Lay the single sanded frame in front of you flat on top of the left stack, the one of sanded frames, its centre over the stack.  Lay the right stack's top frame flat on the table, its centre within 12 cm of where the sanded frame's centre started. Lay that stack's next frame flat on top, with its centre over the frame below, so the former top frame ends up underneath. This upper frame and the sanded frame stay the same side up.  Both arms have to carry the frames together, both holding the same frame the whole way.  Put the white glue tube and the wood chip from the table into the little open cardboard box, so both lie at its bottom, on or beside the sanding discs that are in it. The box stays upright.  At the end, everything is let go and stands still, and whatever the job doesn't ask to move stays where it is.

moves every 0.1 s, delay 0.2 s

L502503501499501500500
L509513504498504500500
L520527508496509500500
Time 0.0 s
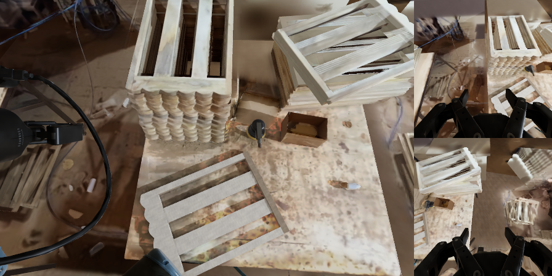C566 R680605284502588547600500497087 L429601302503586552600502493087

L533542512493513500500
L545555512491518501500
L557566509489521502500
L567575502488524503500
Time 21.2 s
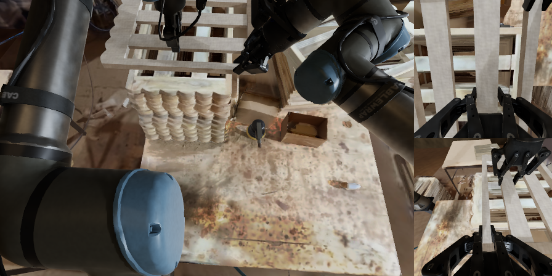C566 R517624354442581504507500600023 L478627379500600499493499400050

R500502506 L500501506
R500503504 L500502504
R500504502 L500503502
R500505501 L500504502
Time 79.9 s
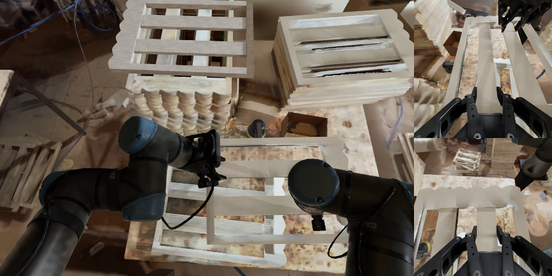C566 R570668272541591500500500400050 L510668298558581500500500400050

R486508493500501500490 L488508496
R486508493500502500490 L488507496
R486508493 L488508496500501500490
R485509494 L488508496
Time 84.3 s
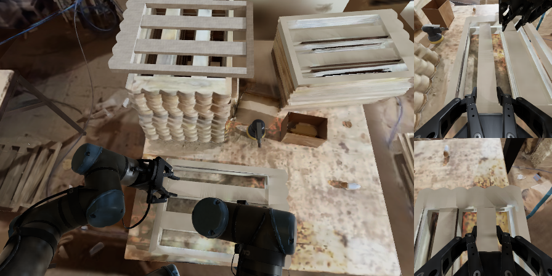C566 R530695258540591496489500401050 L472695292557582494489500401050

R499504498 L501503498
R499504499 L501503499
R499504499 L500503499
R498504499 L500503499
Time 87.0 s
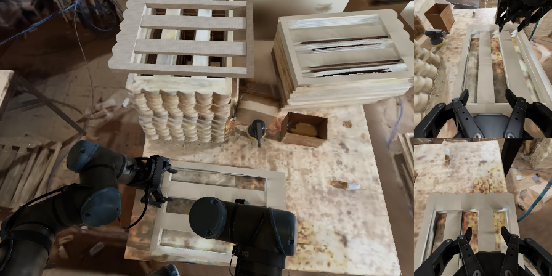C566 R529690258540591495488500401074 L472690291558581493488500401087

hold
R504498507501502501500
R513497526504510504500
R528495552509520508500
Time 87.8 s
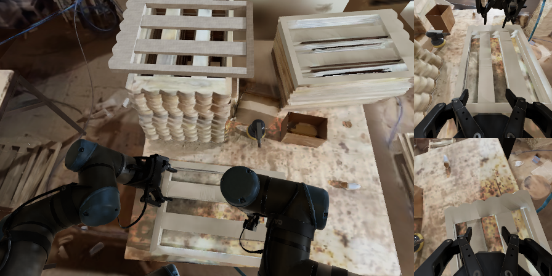C566 R540687277529596497462509408074 L472689291558581493488500401087

R608481587520550518500
R614480574519549518500
R611481559518545517500
R601483542516539515500
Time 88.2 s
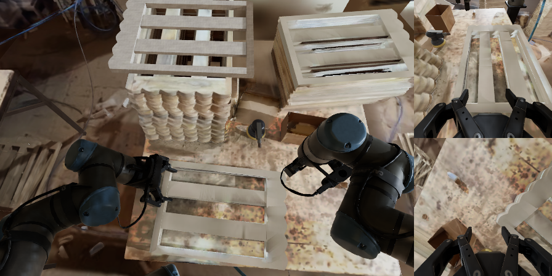C566 R576681309508599511414512450074 L472689291558581493488500401087

R580487527512531511500
R552492514507520507500
R523497506503509503500
R507500501
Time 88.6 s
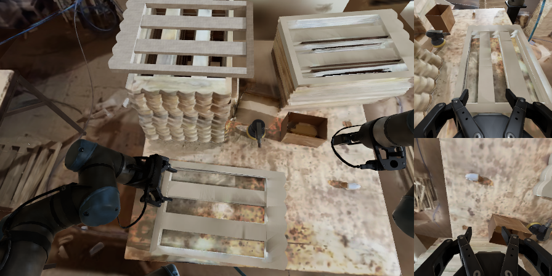C566 R610675323500596528400501496074 L472689291558581493488500401087

hold
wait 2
R510509518
R533532559
R561556593
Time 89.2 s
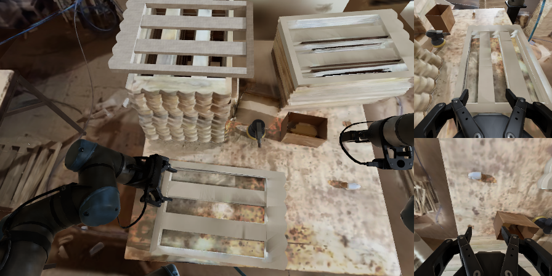C566 R614675324500595530400500501074 L472689291558581493488500401087

R565557585
R540533544
R512509512
hold
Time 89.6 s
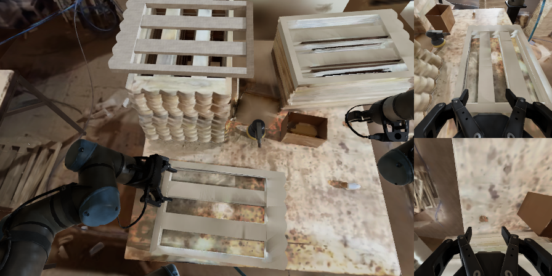C566 R633691350500595530400500501074 L472689291558581493488500401087

hold
hold
R500503502500500500487
R500507502500500500487
R500512504500500500488
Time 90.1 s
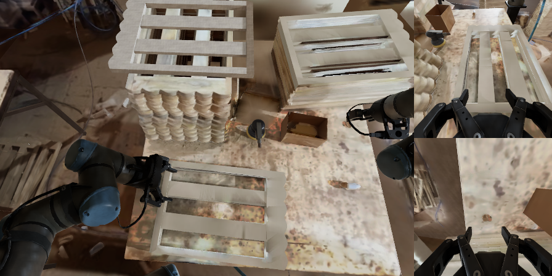C566 R634693351500595530400500501074 L472689291558581493488500401087

R501513504
R502512503
R501510503
R501509503
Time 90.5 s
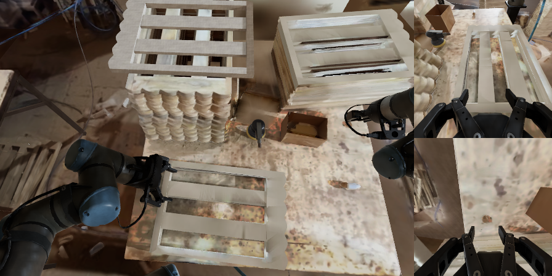C566 R634696352500595530400500501061 L472689291558581493488500401087

R501510503
R501508502
R501508502
R501507502
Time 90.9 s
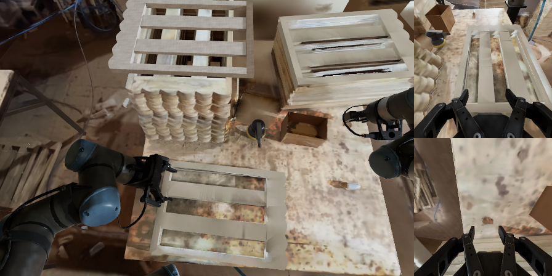C566 R634699353500595530400500501061 L472689291558581493488500401087

R501507502
R500506502
R500506502
R501505501
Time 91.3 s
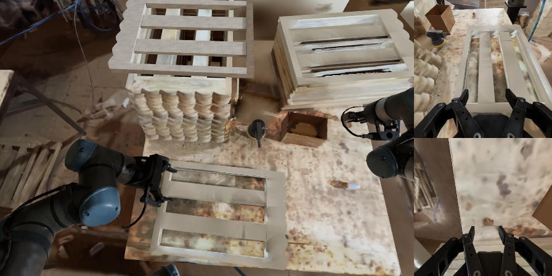C566 R634701354500595530400500501061 L472689291558581493488500401087

R501504501
R501504501
R501505501
R501504501
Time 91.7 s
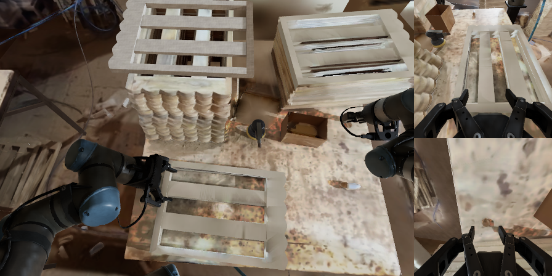C566 R634702354500595530400500501061 L472689291558581493488500401087

R501504501
R500504501
R500504501
R500503501
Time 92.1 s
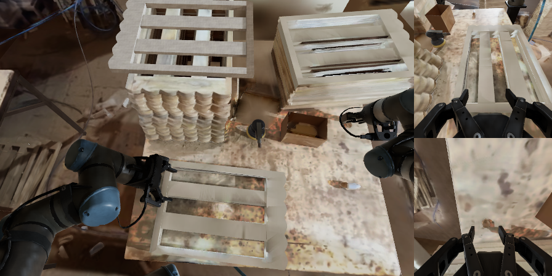C566 R634703355500595530400500501061 L472689291558581493488500401087

R501504501
R501504501
R501504501
R500503501
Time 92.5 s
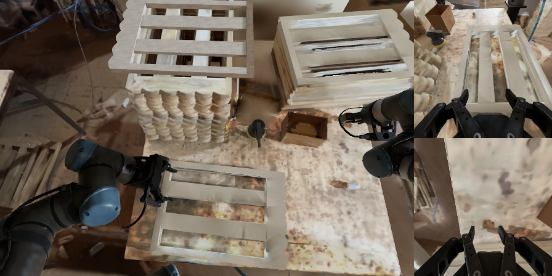C566 R634704355500595530400500501061 L472689291558581493488500401087

R500503501
R500503501
R501502500
hold
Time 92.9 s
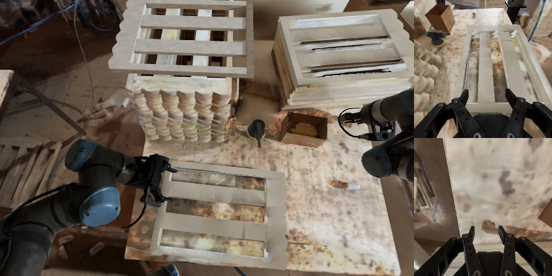C566 R634705355500595530400500501061 L472689291558581493488500401087

hold
hold
R501501500500500500460
R500501500500500500460
R500500500500500500460
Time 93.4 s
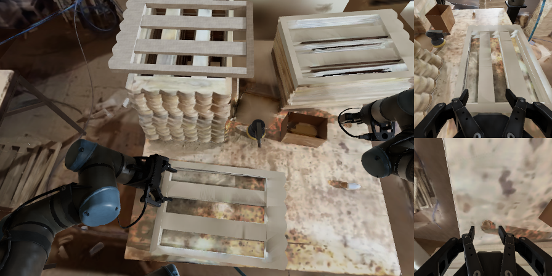C566 R634705355500595530400500501061 L472689291558581493488500401087

R500501499500500500460
R500500499500500500469
R500500499500500500480
R500501500499500500480
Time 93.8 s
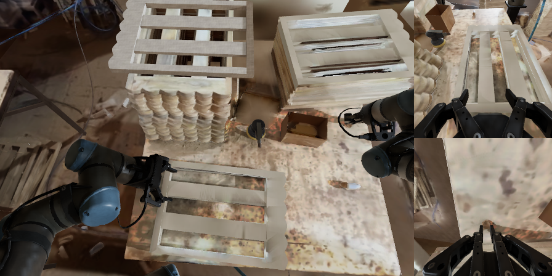C566 R634705355500595530400500501020 L472689291558581493488500401087

R500501500499500500480
R500495500
R500489500
R500483500
